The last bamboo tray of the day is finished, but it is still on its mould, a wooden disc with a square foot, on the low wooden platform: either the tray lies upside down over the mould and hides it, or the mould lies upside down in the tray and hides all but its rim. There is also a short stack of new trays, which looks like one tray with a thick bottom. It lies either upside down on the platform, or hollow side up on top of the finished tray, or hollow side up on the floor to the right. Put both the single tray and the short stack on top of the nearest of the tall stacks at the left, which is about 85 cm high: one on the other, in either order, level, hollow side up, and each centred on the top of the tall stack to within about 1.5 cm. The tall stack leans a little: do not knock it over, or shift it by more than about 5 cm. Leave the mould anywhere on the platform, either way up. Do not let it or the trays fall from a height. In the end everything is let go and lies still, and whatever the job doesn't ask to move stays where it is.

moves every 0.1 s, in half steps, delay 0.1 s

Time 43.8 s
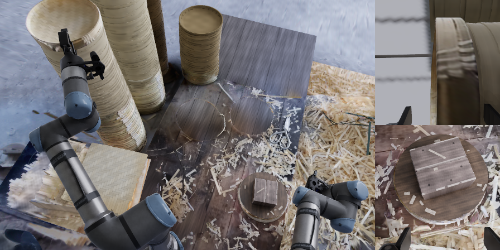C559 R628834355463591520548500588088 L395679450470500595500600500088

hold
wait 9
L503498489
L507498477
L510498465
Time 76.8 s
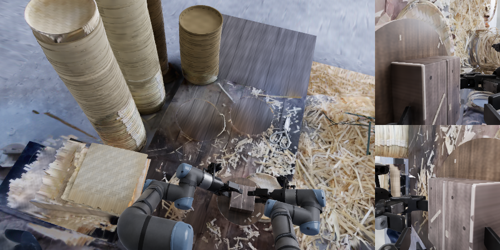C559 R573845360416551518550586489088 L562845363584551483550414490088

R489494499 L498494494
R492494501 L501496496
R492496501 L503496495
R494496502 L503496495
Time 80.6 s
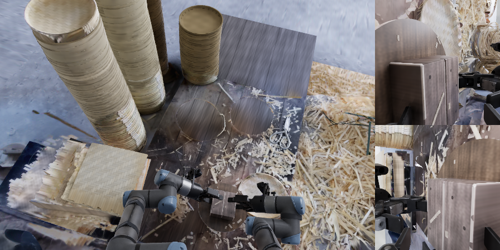C559 R549844352416550518549586489088 L538844355584551483550414490088

R465498490 L470500487
R463498489 L470502487
R468498492 L475502487
R470506491 L477508489
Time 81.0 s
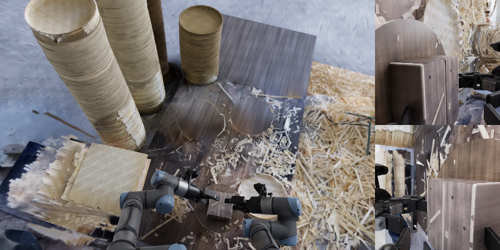C559 R546845351416550518549586489088 L534844353585551483549414490088

R472510492 L480514490
R475514494 L482518489
R479520494 L487522492
R484522497 L491524492
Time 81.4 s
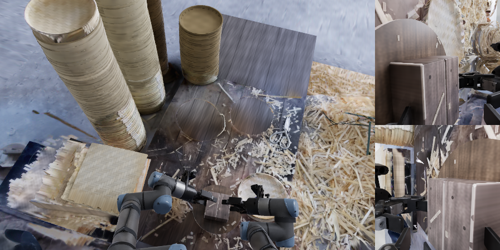C559 R543846350416550518549586489088 L531845353585551483549414489088

R489522497 L496524493
R491522499 L498524494
R494520500 L501522496
R496518499 L501520496
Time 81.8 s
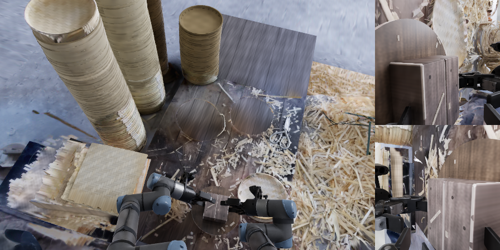C559 R541848350416550518549586489088 L530848352585551483549414489088

R496518499 L503520497
R496516499 L503518497
R496514499 L503516497
R496512501 L503514497
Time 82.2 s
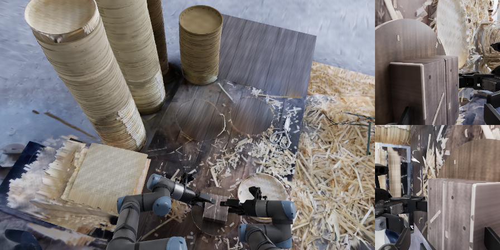C559 R541851349416550518549586489088 L529851352585551483549414489088

R496510501 L503512497
R496510501 L503512497
R496508499 L503510497
R496508499 L503510497
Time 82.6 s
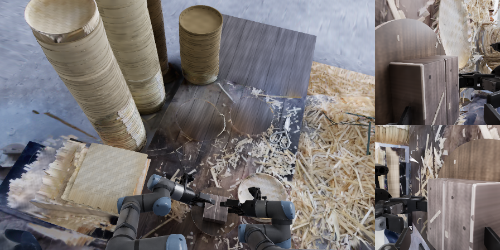C559 R541852350416550518549586489088 L529852352585551483549414489088

R496508499 L503510497
R496506499 L503510497
R496506501 L503510497
R496506501 L503508497
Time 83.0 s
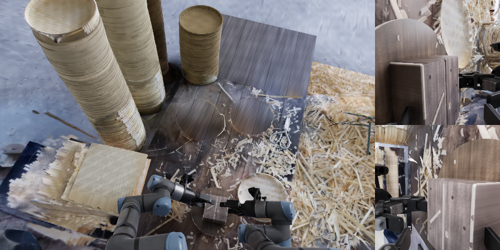C559 R541853349416550518549586489088 L529853352585551483549414489088

R496506501 L503508497
R496506501 L503508497
R497506499 L503508497
R497506499 L503508497
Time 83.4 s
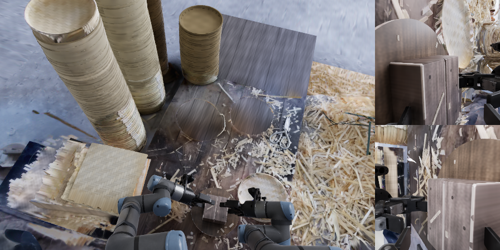C559 R541854350416551518549586489088 L529854352585551483549414489088

R497506499 L503508497
R496504499 L503506497
R496502501 L503504497
L503502497
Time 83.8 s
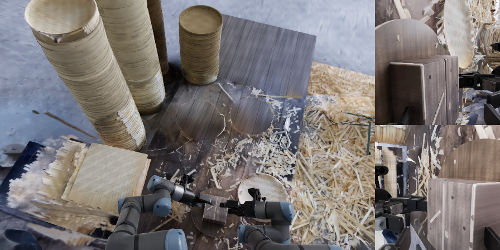C559 R541855349416551518549586489088 L529855352585551483549414489088

L503500497
L503500497
R496498501 L503500497
R496496501 L503500497
R496496501 L503500497
R496500501 L503504497
R498504501 L503508497
R504504499 L496508499
R510504499 L489506499
R523486494 L476488504
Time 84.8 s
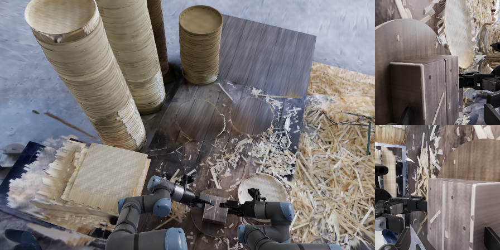C559 R541856349415550518549586489088 L529856352585550483549414490088

R537470492 L464470506
R551438489 L451432510514508498500
R559408489 L443400512528516495500
R565392487506494487500 L439372514539524491500
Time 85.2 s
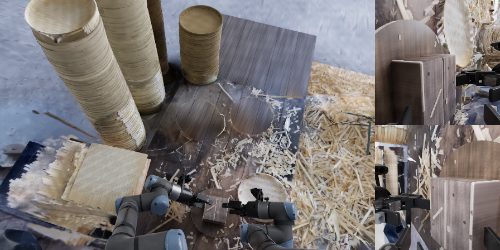C559 R545853348415550518549587489088 L526853352585550482549413488088

R569382486512488473500 L439352514547530491500
R569384486517482461500 L447346511553532489500
R568388484520478451500 L454346509555532488500
R553416487517482461500 L468384504543526490500
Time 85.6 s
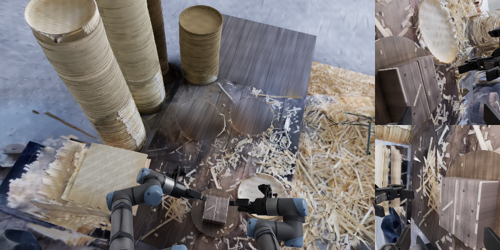C559 R553840347419557517557582495088 L518836354585550482543416467088

R536442488512488473500 L480420502530518494500
R521466493507492483500 L489454499516510497500
R511482496504496492500 L494478500508504499500
R506492498 L498490501
